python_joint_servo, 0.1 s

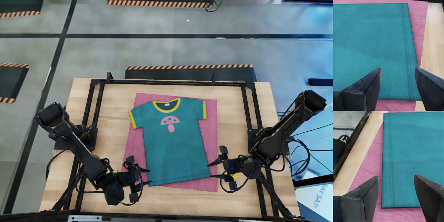R joints 46 68 33 -3 30 22, -171 -167 158, -13 83 -54, 99 15 0, 37. L joints -47 93 56 -13 -47 -40, -199 103 157, 18 -83 -53, -98 -19 -2, 36. Camera -304 27 1034, 43 0 -90, 2 -100 0
right.servo_j([0.796, 1.184, 0.568, -0.055, 0.530, 0.384])
right.gripper.move(0.037)
left.servo_j([-0.816, 1.631, 0.981, -0.223, -0.826, -0.696])
left.gripper.move(0.036)

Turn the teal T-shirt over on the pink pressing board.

right.servo_j([0.803, 1.209, 0.585, -0.062, 0.532, 0.385])
right.gripper.move(0.036)
left.servo_j([-0.817, 1.658, 1.014, -0.243, -0.810, -0.700])
